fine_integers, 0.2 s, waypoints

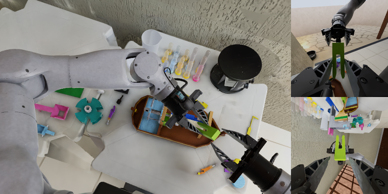R 276 -144 339, 41 91 -11, -91 40 -12, 49. L 297 -99 306, -30 -86 -41, -91 38 -13, 30. Camera 100 12 897, 37 13 -92, 34 -94 0
27598,-14362,33878,-10307,14045,7656,4875,29717,-9934,30613,10886,-17966,8692,2965

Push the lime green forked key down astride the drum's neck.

27650,-13670,33869,-10328,14034,7704,4780,29760,-9892,30565,10861,-17955,8703,0
